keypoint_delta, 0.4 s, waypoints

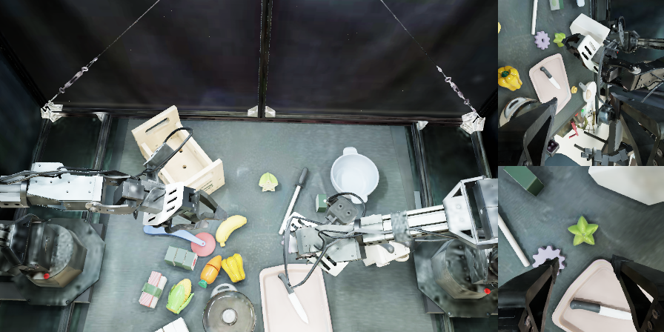R 162 950 270, 27 93 24, 68 -1 -73, 58. L -65 755 268, 82 57 3, 57 -82 -6, 58. Camera 1021, 0 89 45, 100 0 0

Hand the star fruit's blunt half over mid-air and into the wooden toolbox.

R517552511492500501501500497 L500500500500500499500500500
